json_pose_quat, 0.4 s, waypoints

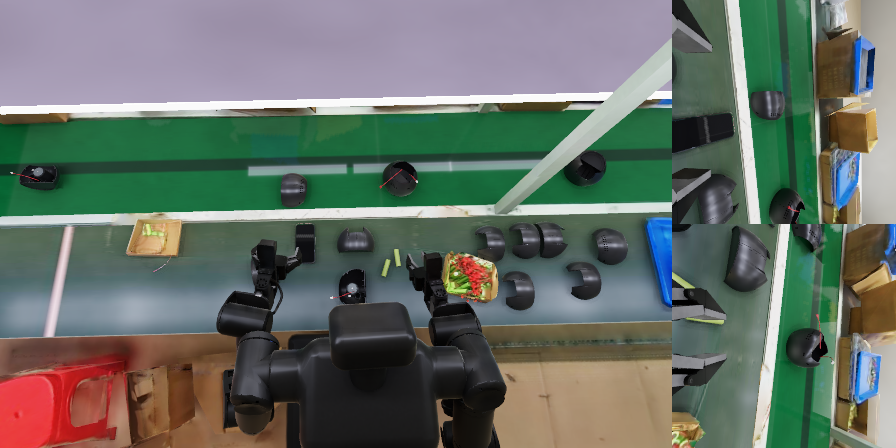R 325 -206 138, 78 12 -62, 15 -99 0, 38. L 355 224 217, 80 -12 -59, -13 -99 2, 107. Camera 48 57 1369, 31 0 -95, -2 -100 0
{"right": {"position": [0.325, -0.206, 0.138], "rotation": [0.035, -0.896, -0.068, -0.437], "gripper": 0.038}, "left": {"position": [0.355, 0.224, 0.217], "rotation": [0.038, 0.891, -0.056, 0.449], "gripper": 0.107}}

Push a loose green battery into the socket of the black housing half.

{"right": {"position": [0.323, -0.173, 0.080], "rotation": [0.019, -0.904, -0.038, -0.425]}}
